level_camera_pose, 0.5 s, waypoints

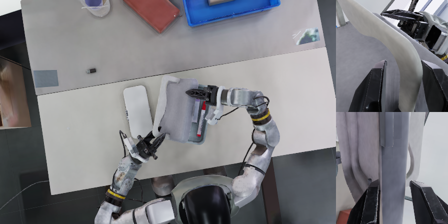R 71 1069 105, -89 44 14, -43 -90 7, 20. L -25 1089 -24, 65 -27 71, 44 -63 -64, 26. Camera 1327, 0 100 4, 100 0 0
R518767276411544514457410507020 L494772244565473571544437436026

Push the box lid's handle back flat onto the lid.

R518767276411544515457410507015 L494773244565474571544437436065
